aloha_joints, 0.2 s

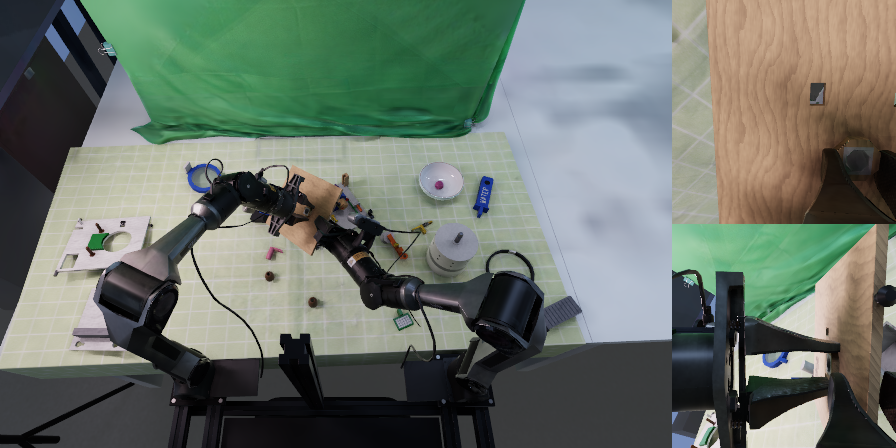R joints 58 93 -38 38 -49 24, 298 16 168, 82 52 -25, 18 -64 -74, 24. L joints -26 92 -70 -29 46 -62, 334 63 160, 26 -55 -80, 74 -42 53, 26. Camera -136 -10 934, 49 0 -87, 1 -100 0
[-0.445, 1.603, -1.213, -0.509, 0.805, -1.088, 0.26, 1.013, 1.625, -0.659, 0.655, -0.851, 0.423, 0.24]

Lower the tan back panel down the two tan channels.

[-0.445, 1.603, -1.213, -0.509, 0.805, -1.088, 0.15, 1.015, 1.627, -0.660, 0.659, -0.860, 0.429, 0.23]
